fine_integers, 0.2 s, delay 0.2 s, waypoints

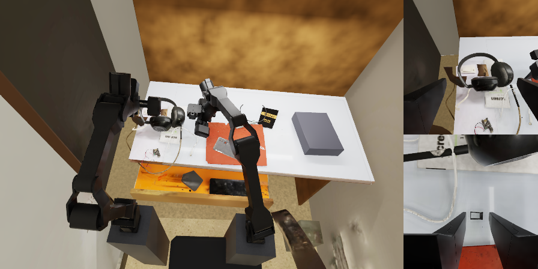R 439 21 37, 2 38 -93, 100 -1 2, 27. L 353 226 274, 76 0 -65, -1 -100 -1, 86. Camera -196 -23 917, 56 2 -83, 8 -100 3
43909,2066,3745,-20237,-20139,-4212,2735,35314,22605,27440,-28472,285,-13169,8600

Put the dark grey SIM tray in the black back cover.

43966,2146,3230,-20368,-19987,-4318,2800,35314,22583,27498,-28465,294,-13191,8600
